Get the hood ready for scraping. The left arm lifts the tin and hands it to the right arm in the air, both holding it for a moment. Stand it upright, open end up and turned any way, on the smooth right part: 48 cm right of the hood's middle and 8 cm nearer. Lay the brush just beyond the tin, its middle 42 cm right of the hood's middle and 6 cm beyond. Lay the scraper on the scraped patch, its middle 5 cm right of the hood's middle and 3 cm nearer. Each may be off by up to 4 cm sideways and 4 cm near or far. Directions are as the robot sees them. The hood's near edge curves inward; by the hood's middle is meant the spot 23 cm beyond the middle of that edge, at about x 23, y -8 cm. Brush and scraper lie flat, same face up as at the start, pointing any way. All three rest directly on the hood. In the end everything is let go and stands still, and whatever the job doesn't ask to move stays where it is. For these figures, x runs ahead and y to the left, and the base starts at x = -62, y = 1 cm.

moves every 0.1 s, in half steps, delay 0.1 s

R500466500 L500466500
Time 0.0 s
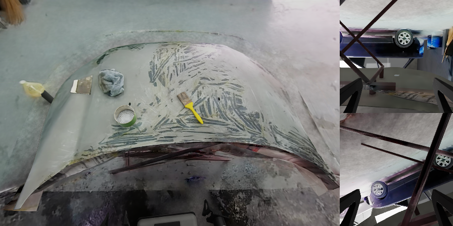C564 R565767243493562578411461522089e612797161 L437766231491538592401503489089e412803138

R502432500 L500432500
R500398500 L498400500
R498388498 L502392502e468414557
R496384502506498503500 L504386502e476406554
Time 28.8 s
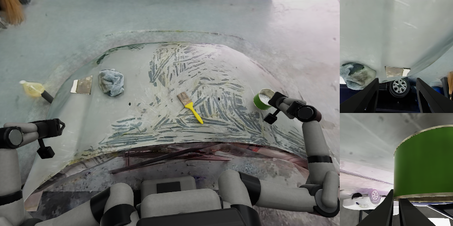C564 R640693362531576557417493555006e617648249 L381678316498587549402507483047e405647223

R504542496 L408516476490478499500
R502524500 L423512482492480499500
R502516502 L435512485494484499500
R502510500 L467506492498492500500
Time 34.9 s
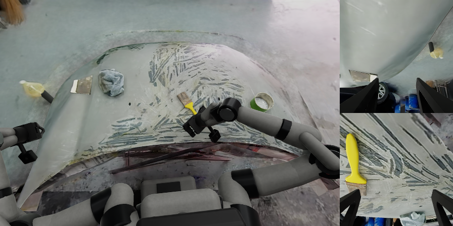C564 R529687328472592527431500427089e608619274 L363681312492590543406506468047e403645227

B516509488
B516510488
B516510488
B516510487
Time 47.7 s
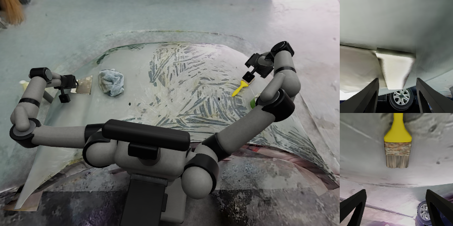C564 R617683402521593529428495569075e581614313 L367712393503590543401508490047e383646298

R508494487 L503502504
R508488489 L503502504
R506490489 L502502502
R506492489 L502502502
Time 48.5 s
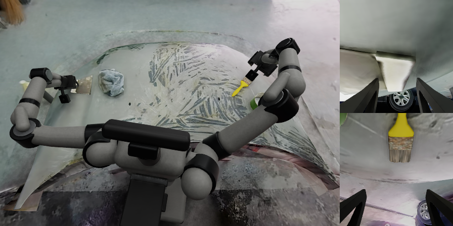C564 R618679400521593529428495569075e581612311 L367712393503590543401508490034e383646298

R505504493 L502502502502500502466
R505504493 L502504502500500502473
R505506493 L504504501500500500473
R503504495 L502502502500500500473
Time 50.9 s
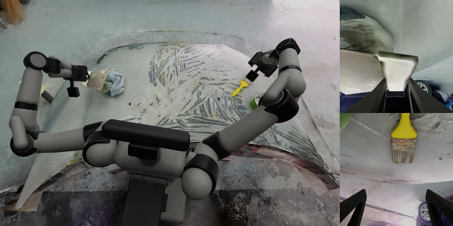C564 R619679399522594527428497569075e581612311 L404682383508590543400505508028e384649291

L615502484500516502490
L615502484502518502490
L615502484503518504490
L615500484503518504490
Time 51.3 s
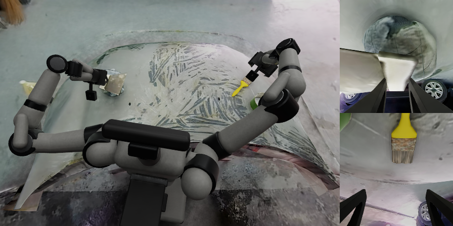C564 R619679399522594527428497569075e581612311 L428683380512590542402504520028e383646292

L617498486503518504490
L617500486502516502490
L617498486502518502490
L618496488503518504490
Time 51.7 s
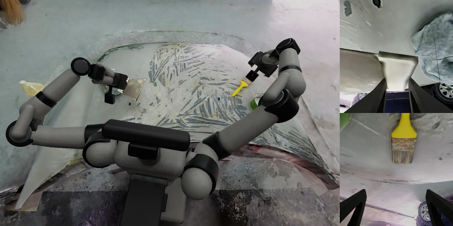C564 R619679399522594527428497569075e581612311 L451684376516590541405503530028e385639300

L620496489505518503490
L621498485503520504490
L621498483502522502490
L625494485504522501490
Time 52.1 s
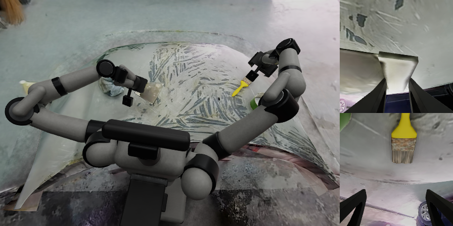C564 R619679399522594527428497569075e581612311 L474684374518590540408501540028e391625314

L627496484502520502490
L625500483502520502490
L625502486502520502490
L625506484502520502490
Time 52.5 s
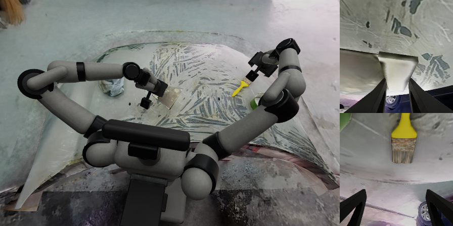C564 R619679399522594527428497569075e581612311 L497685370521590539414498551028e406613329

L605532486502518500490
L585552487500514498490
L547576489498508498490
L523582494
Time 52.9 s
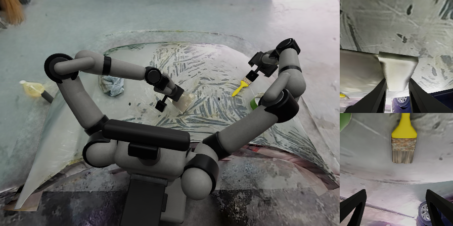C564 R619679399522594527428497569075e581612311 L511692368522590538418496558028e420610339

L508566497e521522517
L511544492e520508513
L512520500
L510514500
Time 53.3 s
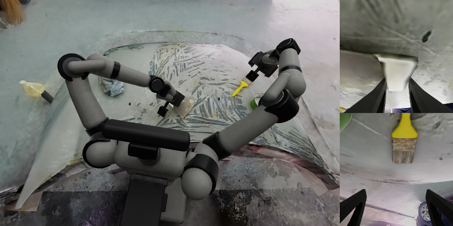C564 R619679399522594527428497569075e581612311 L512704368522590538418496557028e425614342

L510508500
L510502498
L510498498
L508496501
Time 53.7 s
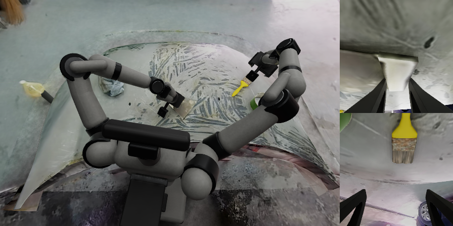C564 R619679399522594527428497569075e581612311 L513706368522590538418496558028e425615343

L508496501
L508496501
L506498501
L506500499
hold
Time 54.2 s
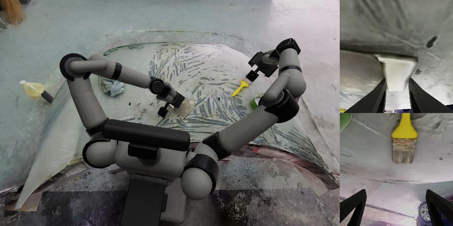C564 R619679399522594527428497569075e581612311 L513706368523590537419497558028e425615343

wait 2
L502500500500500500523
L500500500500500500523
L500500500500500500521
L500500500500500500505
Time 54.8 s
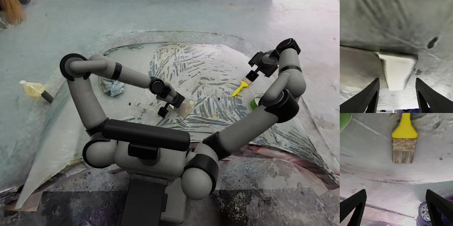C564 R619679399522594527428497569075e581612311 L513706368523590537419497558048e425615343

hold
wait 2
L500476500
L500452500
L481418497
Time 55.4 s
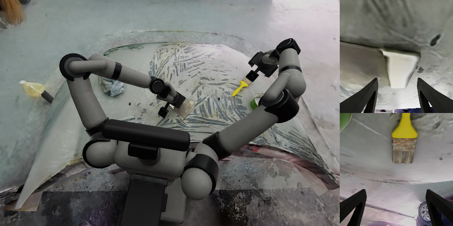C564 R619679399522594527428497569075e581612311 L514702367525590537419498558049e423613341

L462402492
L438404479
L421412476
L428434477
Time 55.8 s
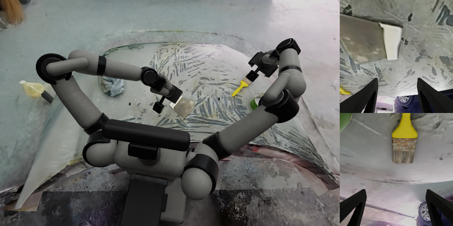C564 R619679399522594527428497569075e581612311 L504684363525590536419499559049e413607333

L445444484e429532448
L468470493e459534472
L486496498
L492510501
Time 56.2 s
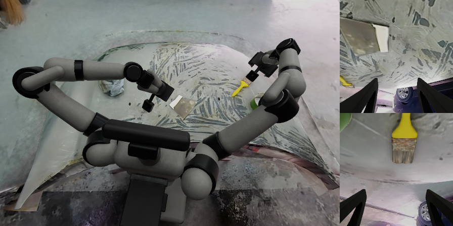C564 R619679399522594527428497569075e581612311 L498675361526589538419498559049e403609325

L492508499
L492508499
L494508499
L496506499
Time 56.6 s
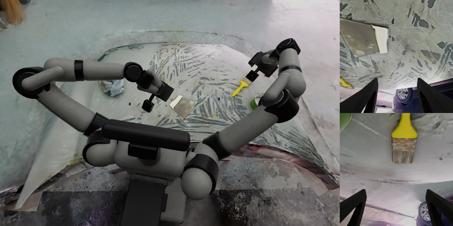C564 R619679399522594527428497569075e581612311 L498676361525589538419498558049e403609325

L498504500
L498504500
hold
hold
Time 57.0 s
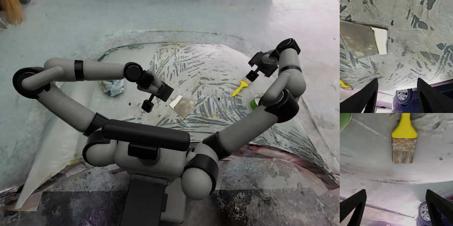C564 R619679399522594527428497569075e581612311 L497676361525589538419498558049e403609325

hold
hold
hold
hold
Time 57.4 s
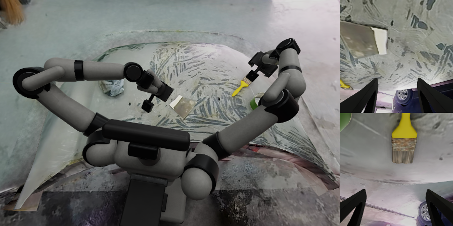C564 R619679399522594527428497569075e581612311 L497676361524589538419498558049e403609325

hold
hold
hold
hold
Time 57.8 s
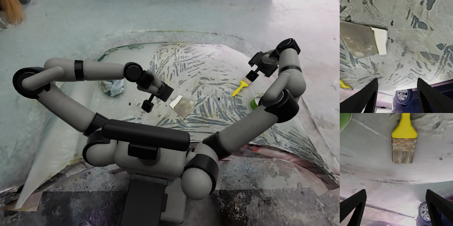C564 R619679399522594527428497569075e581612311 L497676361524589538419498558049e403609325

hold
hold
hold
hold
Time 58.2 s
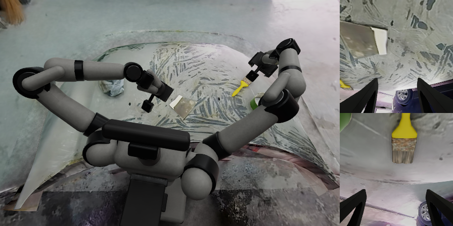C564 R619679399522594527428497569075e581612311 L497676361524589538419498558049e403609325

done
